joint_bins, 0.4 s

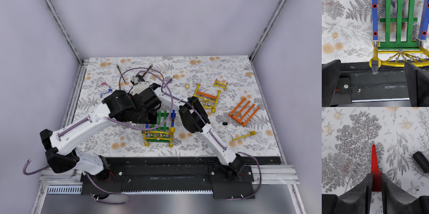R joints 48 152 131 -28 -47 -40, 334 228 46, -24 83 -50, 96 28 0, 13. L joints -60 80 90 -80 -26 -50, 182 104 250, 55 -4 -84, -8 -100 0, 84. Camera -180 10 949, 51 2 -86, 0 -100 -2

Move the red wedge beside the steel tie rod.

126 125 118 140 127 131 0 128 128 128 128 128 128 255
